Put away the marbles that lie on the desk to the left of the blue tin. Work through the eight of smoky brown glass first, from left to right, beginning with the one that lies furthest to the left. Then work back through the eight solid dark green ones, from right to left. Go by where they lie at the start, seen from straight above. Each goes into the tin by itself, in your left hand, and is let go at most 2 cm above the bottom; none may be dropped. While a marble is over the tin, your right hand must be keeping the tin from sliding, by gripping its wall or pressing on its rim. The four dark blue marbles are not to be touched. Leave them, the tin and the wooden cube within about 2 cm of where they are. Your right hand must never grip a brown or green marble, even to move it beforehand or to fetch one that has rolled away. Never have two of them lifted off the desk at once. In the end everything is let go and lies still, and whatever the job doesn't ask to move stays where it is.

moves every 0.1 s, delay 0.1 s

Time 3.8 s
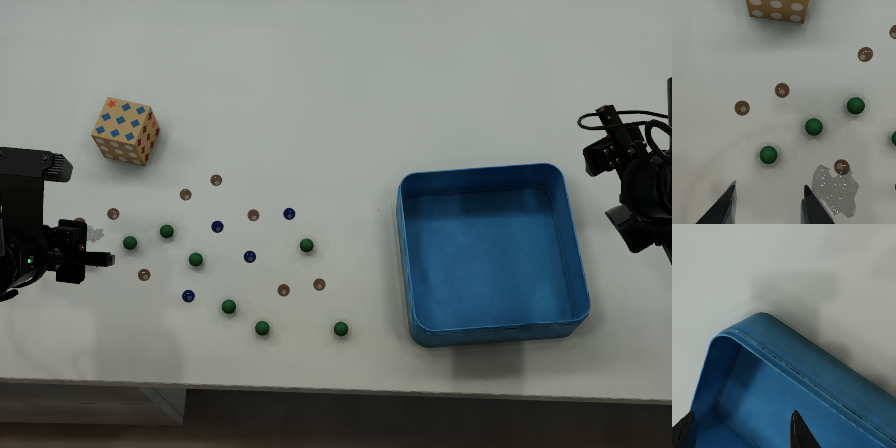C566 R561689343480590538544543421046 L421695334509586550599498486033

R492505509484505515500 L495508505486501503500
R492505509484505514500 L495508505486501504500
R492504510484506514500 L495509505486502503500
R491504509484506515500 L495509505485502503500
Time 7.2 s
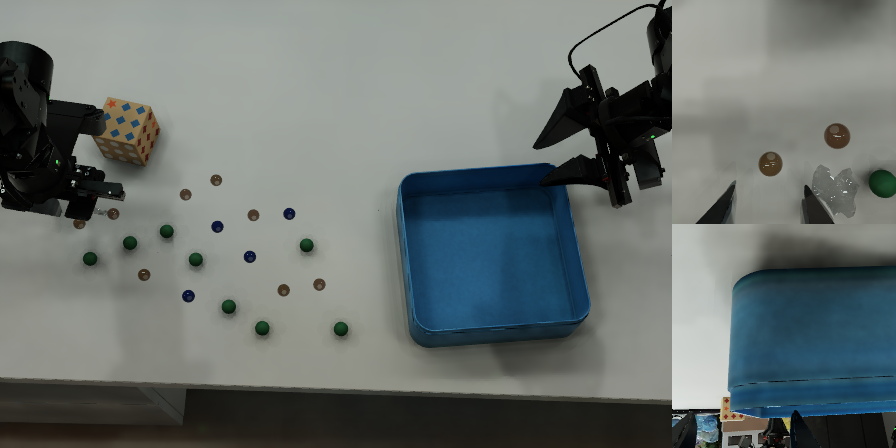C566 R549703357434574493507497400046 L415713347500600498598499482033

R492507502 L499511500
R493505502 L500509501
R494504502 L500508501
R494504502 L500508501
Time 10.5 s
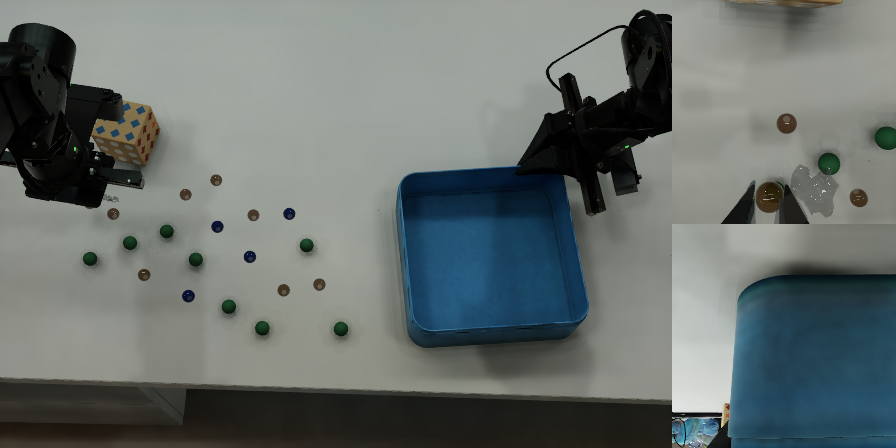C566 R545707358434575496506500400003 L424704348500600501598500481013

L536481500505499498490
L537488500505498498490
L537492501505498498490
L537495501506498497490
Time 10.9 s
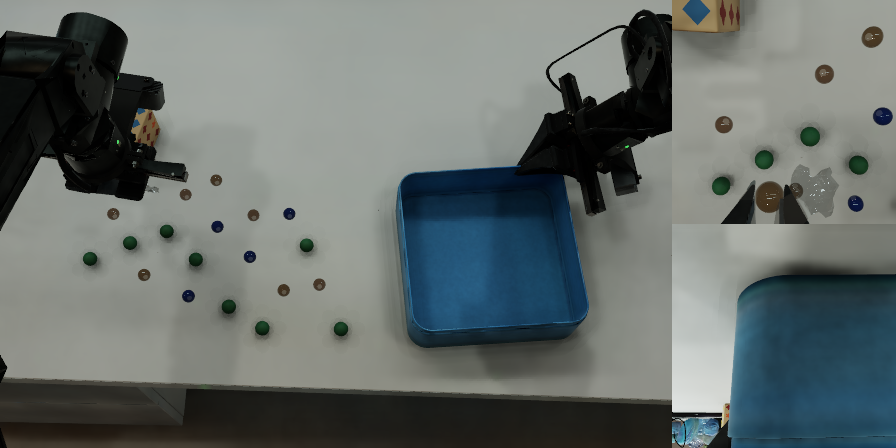C566 R545707358434575496506500400003 L437699348502600506598499480013

L537496501506498498490
L537495503506498498490
L537495503507499498490
L537496503507499498490
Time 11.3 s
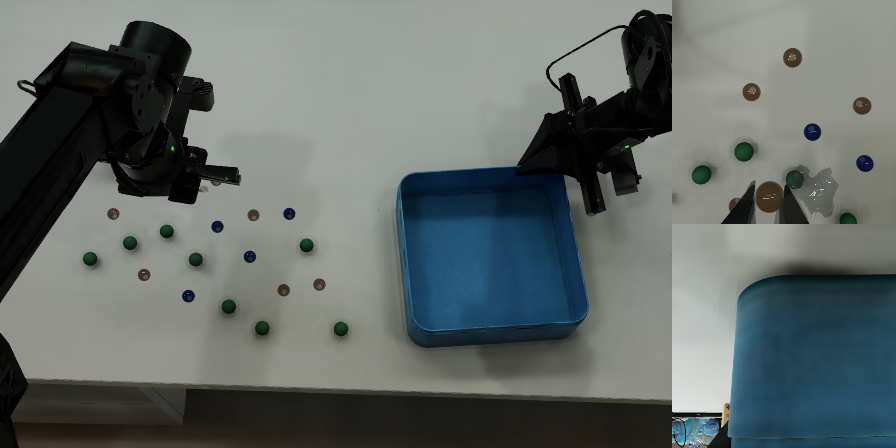C566 R545707358434575496506500400003 L451699348504599512598499480013

L537496503507498498490
L537496503507498497490
L537497503507498497490
L537497504507498498490
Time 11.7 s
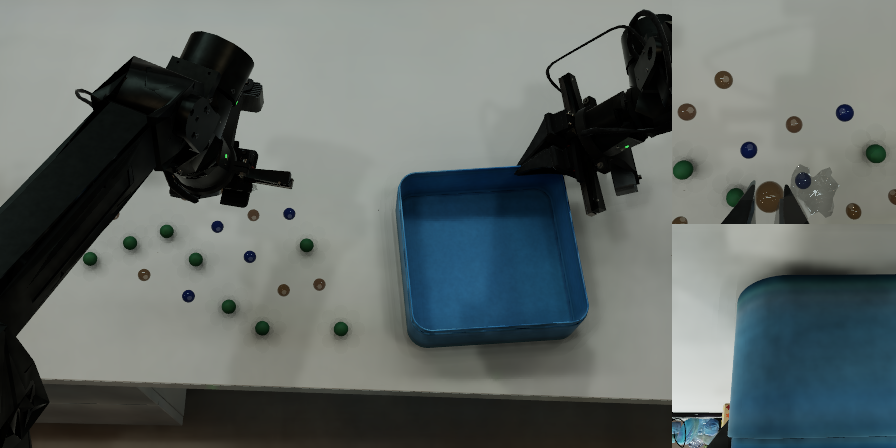C566 R545707358434575496506500400003 L465698348506598519598498480013

L537498504506498498490
L537497504507498498490
L537497504507499498490
L538496504507499498490
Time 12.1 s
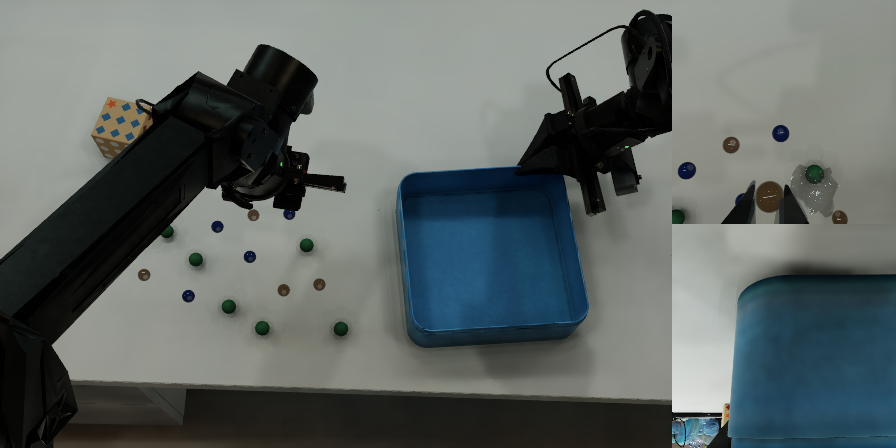C566 R545707358434575496506499400003 L478698348508596526598498480013

L538496504507499497490
L537496503506498497490
L537496504506498498490
L538496504506498498490
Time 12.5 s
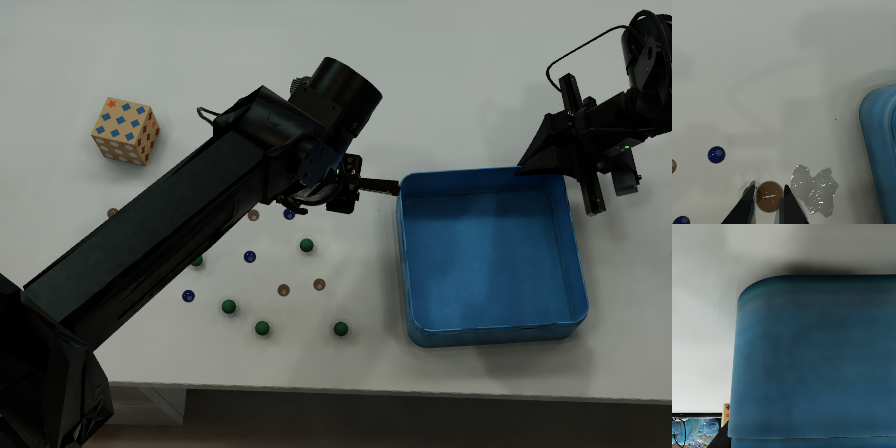C566 R545707358434575495506499400003 L492698349510594532598497479013

L537496502506498498490
L537497501506498498490
L536498502506499498490
L535504502505499498490
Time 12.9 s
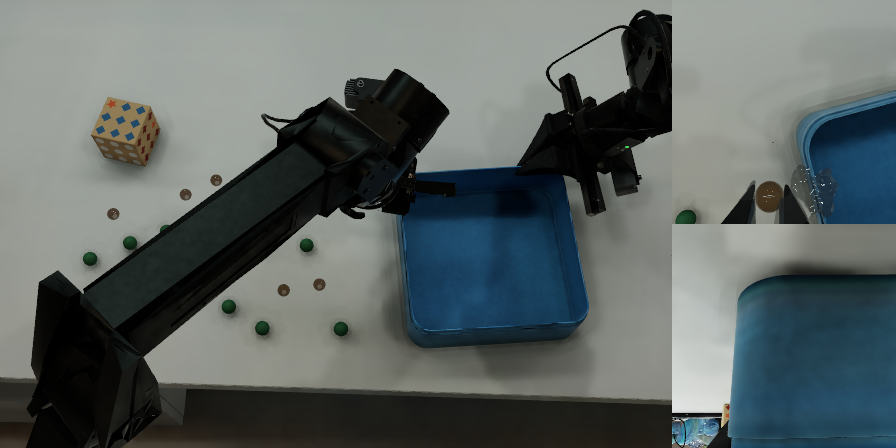C566 R545707358434575495506499400003 L506698349512592539598496479013

L534507502504498499490
L532512502504498499490
L530516500504499499490
L527518501504499498490
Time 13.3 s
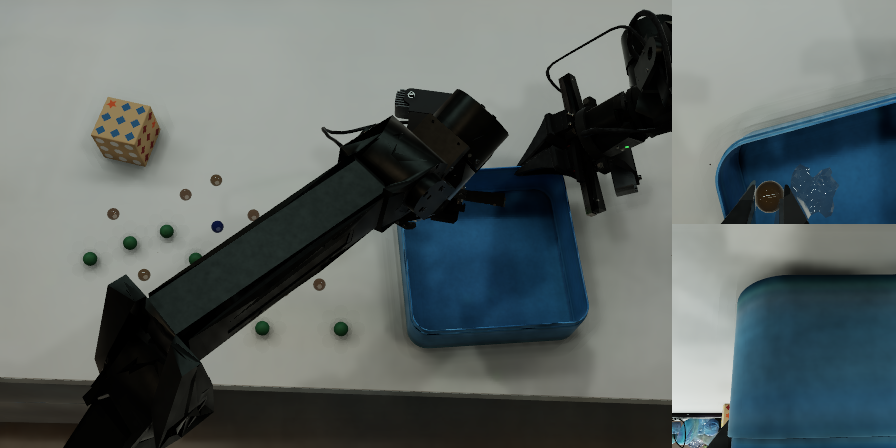C566 R545707358434575495506499400003 L519703349512590542598497479013

L524516503504499498490
L518510504503498498490
L515507503503498498490
L513506502
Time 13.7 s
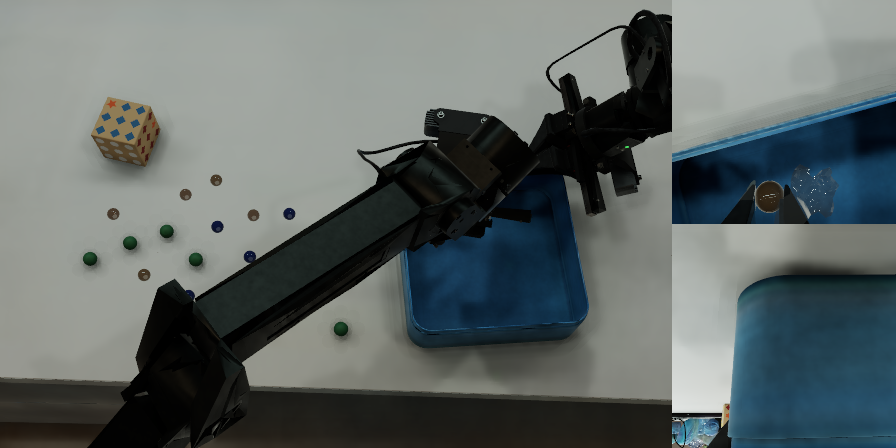C566 R545707358434575495506499400003 L526711349512589544598496479013

L512506502
L511505501
L508503501
L507501501
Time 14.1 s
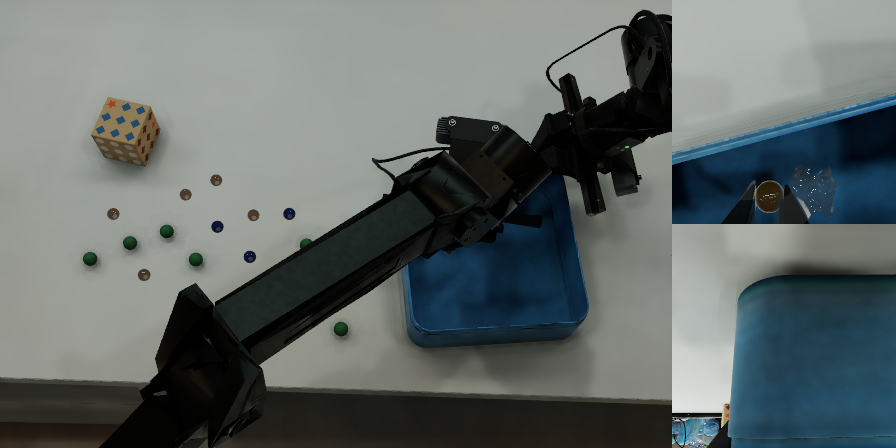C566 R545707358434575495506499400003 L530715350513589545598496480013

L507501501
L507502501
L506502500
L504500500
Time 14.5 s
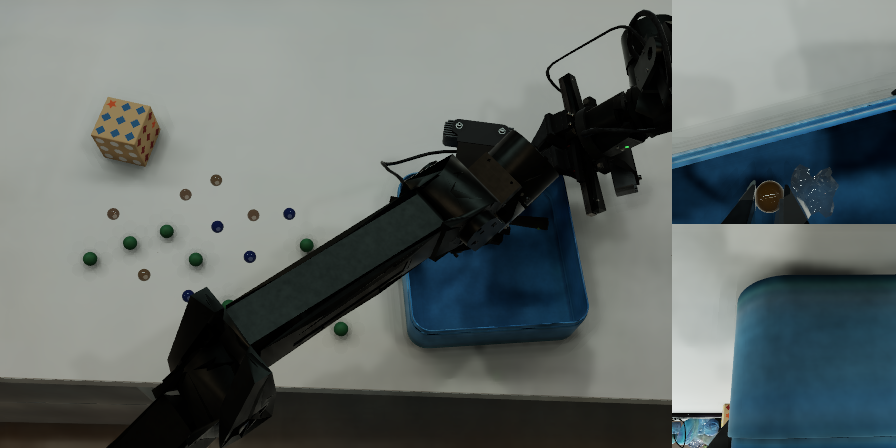C566 R545707358434575495506499400003 L532717350513588545598496480013

L502497500
L502496501
L502496501
L501496501
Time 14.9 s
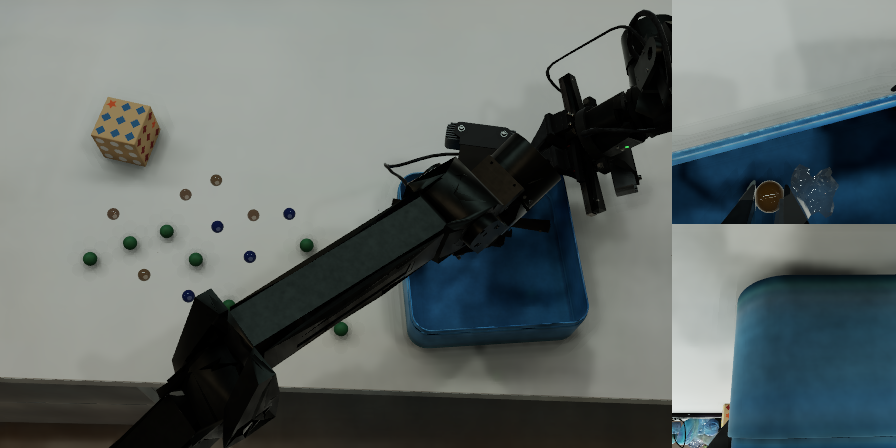C566 R545707358434575495506499400003 L532717350513588545598496480013

L501496501
L501497500
L502497500
L502497500
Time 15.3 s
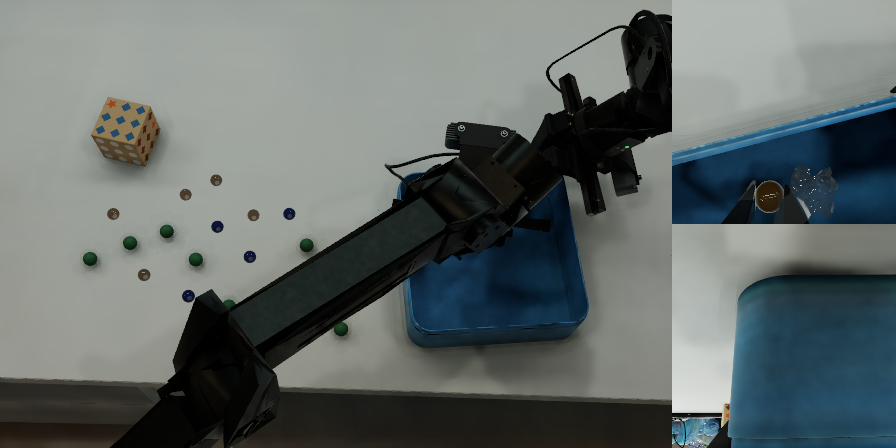C566 R545707358434575495506499400003 L532717350513588545598496480013

L501497501
hold
hold
L499499501500500500514
L499499500500500500508
